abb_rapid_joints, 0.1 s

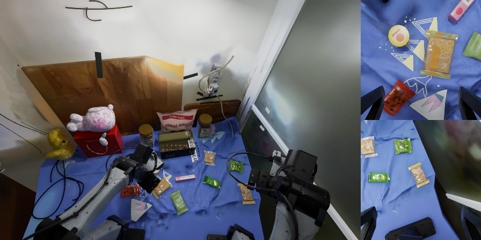R joints -27 54 83 -90 -1 -9, 152 -304 303, 43 -20 -88, -31 -95 6, 98. L joints -20 65 48 -55 4 18, 215 140 124, 25 -17 -95, -61 -79 -2, 88. Camera -84 5 864, 67 1 -74, 6 -100 3
T_ROB_R: MoveAbsJ [-26.7,54.2,82.6,-89.9,-0.8,-9.0], vmax, fine, tool0;
T_ROB_R: g_MoveTo 98.2;
T_ROB_L: MoveAbsJ [-19.6,65.3,47.8,-55.4,4.3,17.6], vmax, fine, tool0;
T_ROB_L: g_MoveTo 88.4;

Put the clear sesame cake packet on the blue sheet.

T_ROB_R: MoveAbsJ [-27.5,54.2,83.0,-90.2,-0.5,-9.6], vmax, fine, tool0;
T_ROB_L: MoveAbsJ [-27.0,69.8,39.8,-45.1,5.0,19.7], vmax, fine, tool0;
T_ROB_L: g_MoveTo 88.1;
